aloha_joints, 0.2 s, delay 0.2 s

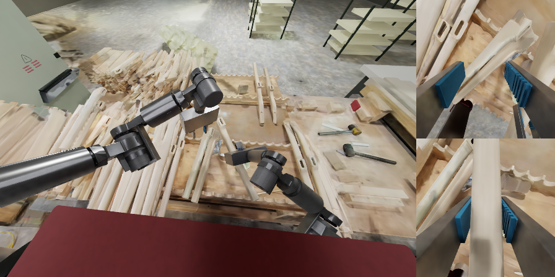R joints 127 -98 33 96 9 -95 -137, 384 -85 166, 49 23 -84, 36 -93 -5, 29. L joints -145 -115 143 -59 -24 109 -95, 438 86 242, 12 8 -99, 57 -82 1, 52. Torso joints 396. Base. Head 6 54. Camera 59 7 736, 58 6 -81, 10 -100 0
[-2.527, -2.014, 2.500, -1.033, -0.412, 1.908, -1.654, 0.71, 2.225, -1.711, 0.571, 1.677, 0.160, -1.662, -2.398, 0.39, 0.396, 0.000, 0.000, 0.000, 0.099, 0.949]

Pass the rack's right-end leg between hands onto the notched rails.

[-2.527, -2.014, 2.500, -1.033, -0.412, 1.908, -1.654, 0.70, 2.346, -1.912, 0.402, 1.392, 0.225, -1.498, -2.404, 0.00, 0.396, 0.000, 0.000, 0.000, 0.099, 0.947]
